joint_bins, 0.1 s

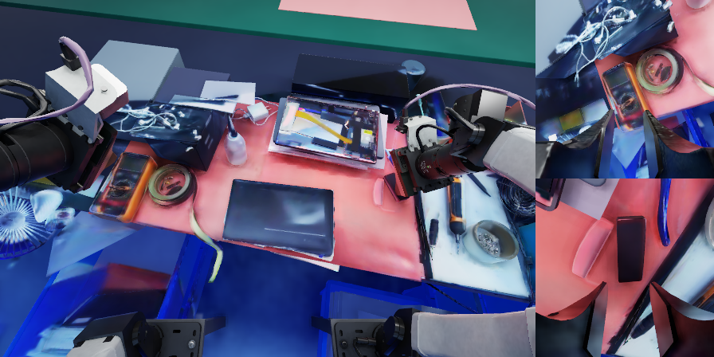R joints -19 93 59 -37 -9 -33, 309 -327 56, 37 4 -93, 26 -96 7, 43. L joints 9 57 66 -51 15 47, 274 254 256, 75 -15 -65, -52 -75 -42, 30. Camera 61 -2 558, 47 0 -88, 0 -100 0

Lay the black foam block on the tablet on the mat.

128 129 128 128 128 128 129 128 128 128 128 128 128 85
